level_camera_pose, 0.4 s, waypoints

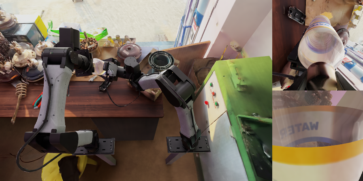R -199 667 536, -96 4 28, 22 -55 81, 76. L -213 551 462, 11 82 56, -11 -55 83, 32. Camera 852, -2 86 51, 100 2 0
R450667384404504528522445581076 L447638365511582556489445583032

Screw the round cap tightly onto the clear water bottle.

R450667384404504528521445581035 L447640366510583555488446584000
